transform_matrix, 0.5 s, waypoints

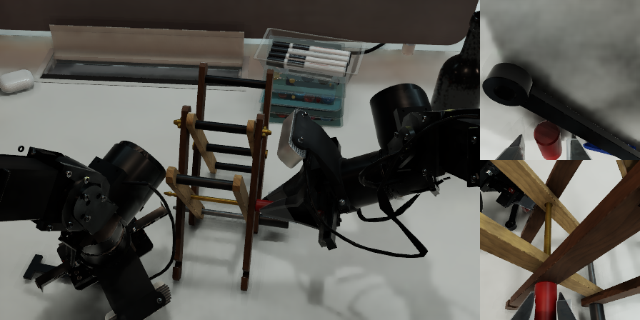R 440 -50 103, 4 87 -48, 99 -8 -6, 16. L 402 155 19, 39 14 -91, -62 77 -14, 29. Camera -28 -56 625, 72 7 -69, 10 -100 0
right matrix: 0.093 0.995 0.039 0.440 0.479 -0.079 0.874 -0.050 0.873 -0.062 -0.483 0.103; gripper: 0.016
left matrix: -0.685 -0.617 0.387 0.402 -0.617 0.774 0.142 0.155 -0.387 -0.141 -0.911 0.019; gripper: 0.029

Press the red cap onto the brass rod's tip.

right matrix: 0.093 0.995 0.039 0.440 0.478 -0.079 0.875 -0.050 0.873 -0.062 -0.483 0.102; gripper: 0.000
left matrix: -0.690 -0.611 0.389 0.402 -0.612 0.779 0.138 0.154 -0.387 -0.143 -0.911 0.016; gripper: 0.000
